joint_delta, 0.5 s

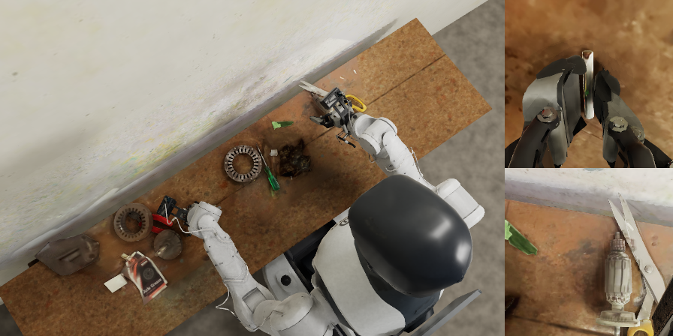R joints -89 -75 91 -127 -75 1 63, 460 -242 160, 82 12 -56, 15 -99 1, 120. L joints 74 -73 -86 -94 78 34 -80, 447 356 9, 34 20 -92, 50 -87 0, 6. Camera 251 209 1456, 13 -10 -99, -58 -81 0

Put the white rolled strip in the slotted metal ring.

L488521511457514505441494
